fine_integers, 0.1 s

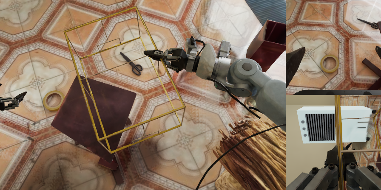R 551 -32 537, 37 93 -6, 2 -8 -100, 5. L 543 439 386, 75 -34 -57, -39 -92 3, 101. Camera 103 17 1198, 42 -3 -91, -8 -100 0
55093,-3187,53673,-16206,2791,-3268,484,54304,43939,38552,25609,-4975,13333,10140

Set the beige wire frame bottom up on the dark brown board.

53487,38,52384,-15753,2862,-2853,0,54305,43939,38552,25609,-4975,13333,10140
